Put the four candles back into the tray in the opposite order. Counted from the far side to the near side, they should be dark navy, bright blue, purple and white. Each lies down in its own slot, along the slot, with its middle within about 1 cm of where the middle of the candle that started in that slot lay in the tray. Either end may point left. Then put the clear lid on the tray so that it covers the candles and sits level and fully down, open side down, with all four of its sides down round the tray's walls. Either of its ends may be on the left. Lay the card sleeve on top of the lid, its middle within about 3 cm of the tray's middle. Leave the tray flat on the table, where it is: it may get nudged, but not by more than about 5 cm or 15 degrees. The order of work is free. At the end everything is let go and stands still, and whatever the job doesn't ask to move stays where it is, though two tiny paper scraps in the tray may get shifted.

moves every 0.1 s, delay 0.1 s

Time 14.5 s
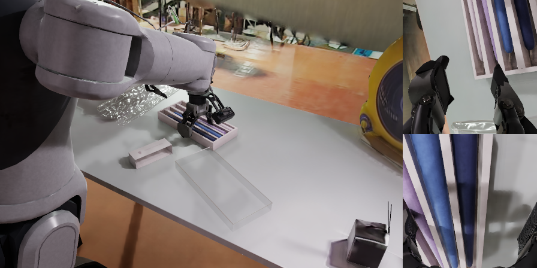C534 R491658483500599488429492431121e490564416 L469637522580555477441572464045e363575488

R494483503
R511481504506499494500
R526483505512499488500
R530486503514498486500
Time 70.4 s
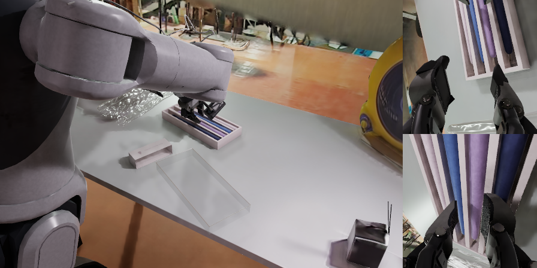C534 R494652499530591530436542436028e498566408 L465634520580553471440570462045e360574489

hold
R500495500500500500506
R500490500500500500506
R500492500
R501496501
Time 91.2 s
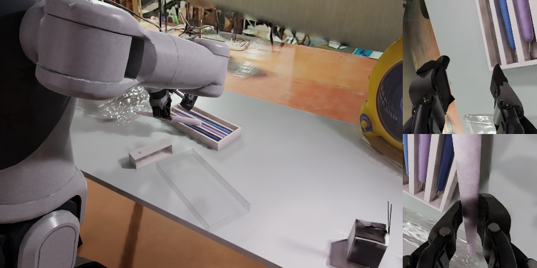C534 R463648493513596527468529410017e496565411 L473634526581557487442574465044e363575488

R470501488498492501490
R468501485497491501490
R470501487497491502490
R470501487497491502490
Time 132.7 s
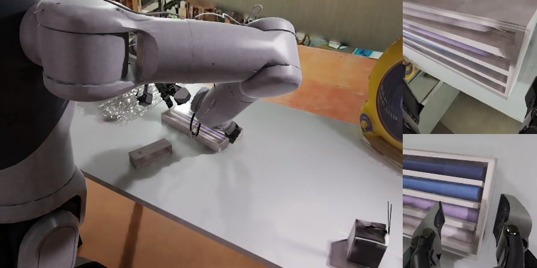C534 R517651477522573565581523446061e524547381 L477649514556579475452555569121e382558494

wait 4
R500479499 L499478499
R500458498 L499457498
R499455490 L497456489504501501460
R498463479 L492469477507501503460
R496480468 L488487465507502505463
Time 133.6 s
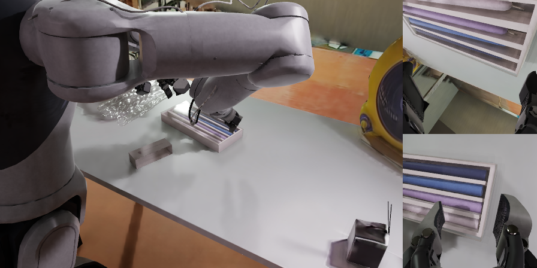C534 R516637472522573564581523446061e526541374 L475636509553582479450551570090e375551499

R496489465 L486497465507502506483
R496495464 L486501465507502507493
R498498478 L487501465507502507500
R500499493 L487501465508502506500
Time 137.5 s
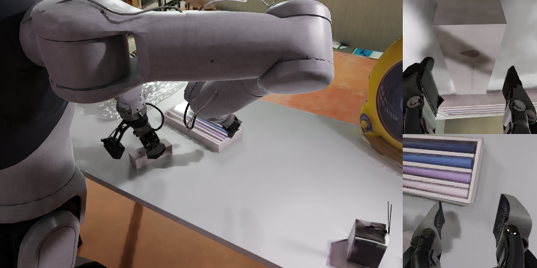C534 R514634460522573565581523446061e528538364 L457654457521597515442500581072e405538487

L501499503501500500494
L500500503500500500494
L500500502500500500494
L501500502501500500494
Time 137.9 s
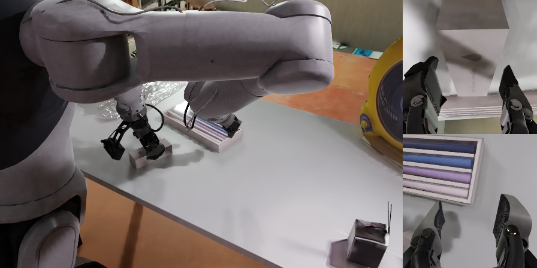C534 R514634460522573565581523446061e528538364 L456654456521597515442500581064e407536486

L501500501501500500494
L500500501500500500494
L500500501500500500494
L500500501500500500494
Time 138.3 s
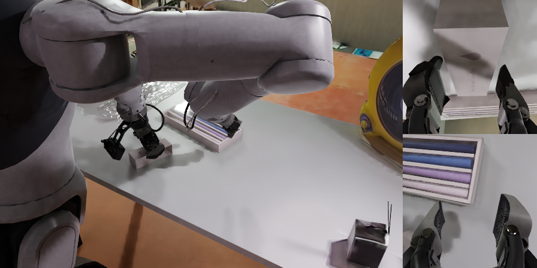C534 R514634460522573565581523446061e528538364 L457654457521597516442499582056e407536486

L500500501500500499494
L500500501500500499494
L500500501500500500494
L500500500500500500494
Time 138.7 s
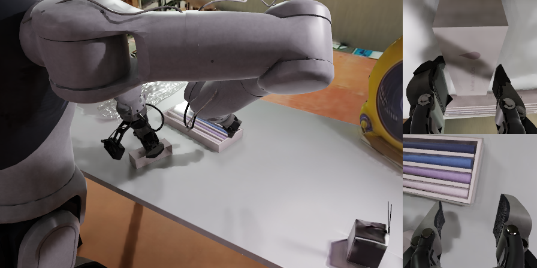C534 R514634460522573565581523446061e528538364 L457654457521596516442499582048e407536486

L500500500500500500494
L500500500500500500495
L500500501500500500495
L500500500500500500507
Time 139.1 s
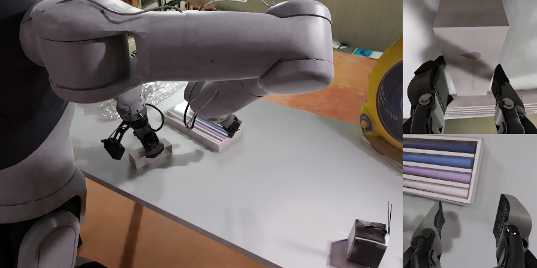C534 R514634460522573565581523446061e528538364 L457654457521596516442499582047e407536486

hold
L500488500
L500475501
L502468501
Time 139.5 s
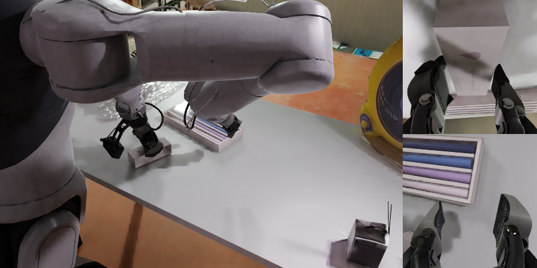C534 R514634460522573565581523446061e528538364 L456652457521596516442499582047e407533486

L502467501e503462496
L501480501e506471493
L502492504
L499500502
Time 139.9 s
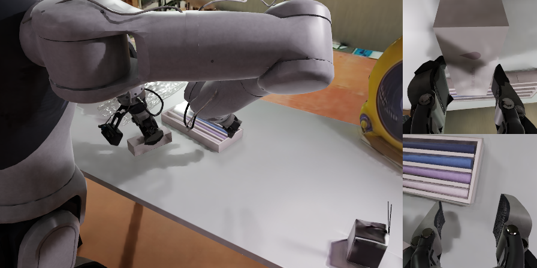C534 R514634460522573565581523446061e528538364 L457642457522596516442500581047e407523486

hold
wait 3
L510500511
L520499522
L525498530
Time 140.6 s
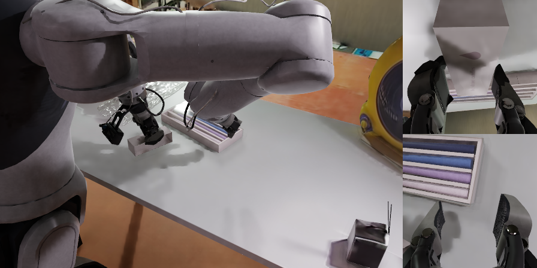C534 R514634460522573565581523446061e528538364 L459642459521597515442500582047e407522485

L525498529e509491491
L525498529e509494490
L524497530
L524498530
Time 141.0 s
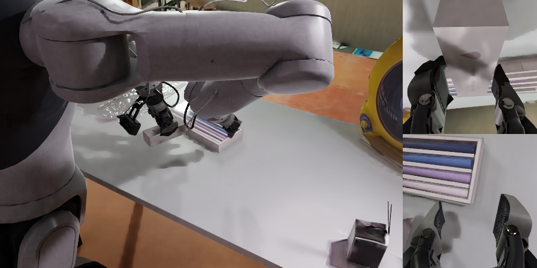C534 R514634460522573565581523446061e528538364 L470641471521597515442500582047e410520482

L525499529
L524499528
L523500527
L524500528
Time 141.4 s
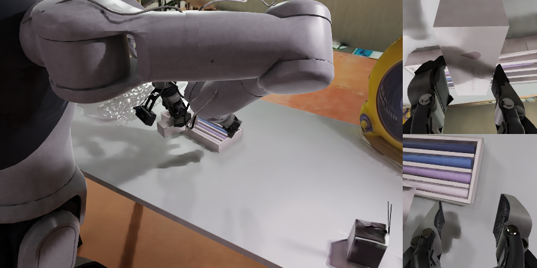C534 R514634460522573565581523446061e528538364 L478641480521596515442500582047e413522480

L523500527e504518498
L523500527e504521498
L525500526
L525499526
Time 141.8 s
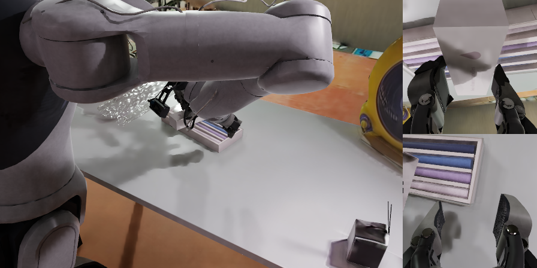C534 R514634460522573565581523446061e528538364 L490640491521596515442500582047e415529477

L518507521
L513515516
L505515508
L501510503
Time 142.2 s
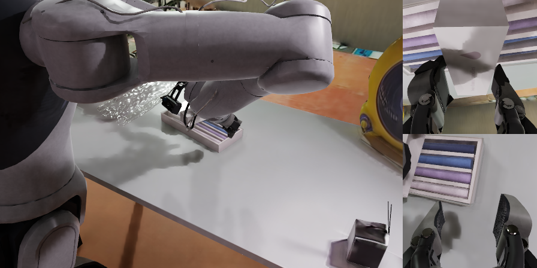C534 R514634460522573565581523446061e528538364 L495643498522596516442500582047e418537473

L499505501500500500521e497508502
L499502500500500500521e497506503
L499501499499499500514
hold
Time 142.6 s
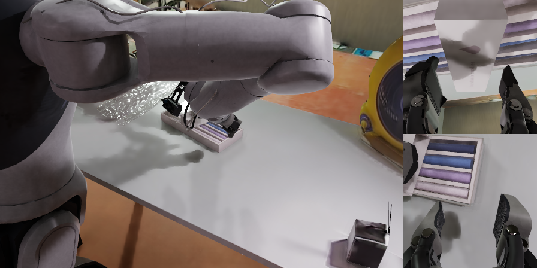C534 R514634460522573565581523446061e528538364 L496644498522596516442499582066e418540473

hold
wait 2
L499488501
L499476501
L500460501
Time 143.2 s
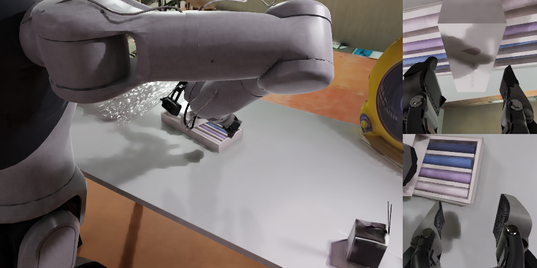C534 R514634460522573565581523446061e528538364 L495642497521596516442499582067e417537474

L500452500
L501467500
L501487501e495494505
Le497503504
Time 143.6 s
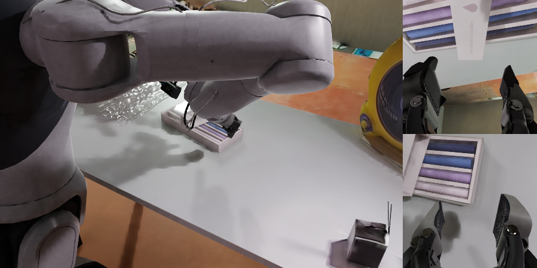C534 R514634460522573565581523446061e528538364 L495628498522596516442499582067e415526477

L500501498
hold
hold
hold
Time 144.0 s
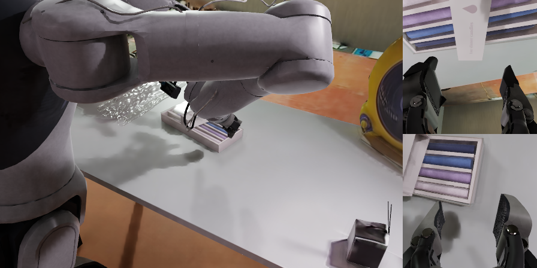C534 R514634460522573565581523446061e528538364 L495629498522596516442500582067e415527478

hold
hold
hold
hold
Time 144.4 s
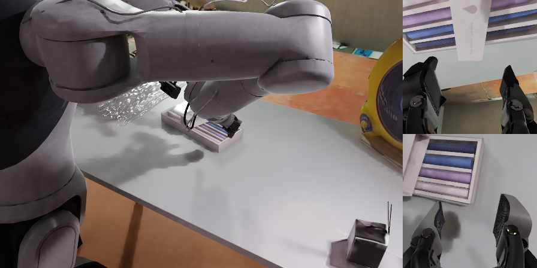C534 R514634460522573565581523446061e528538364 L495629498522596516442500581067e415527478

hold
hold
hold
hold
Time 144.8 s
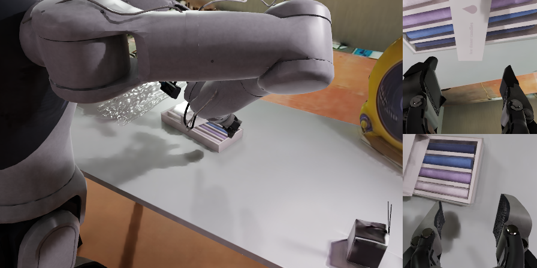C534 R514634460522573565581523446061e528538364 L495629498522596516442500581067e415527478

hold
hold
hold
hold
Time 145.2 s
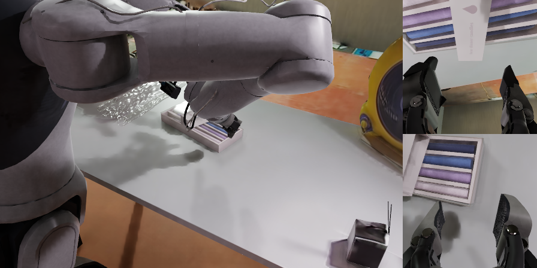C534 R514634460522573565581523446061e528538364 L495629498522596516442500582067e415527478

done
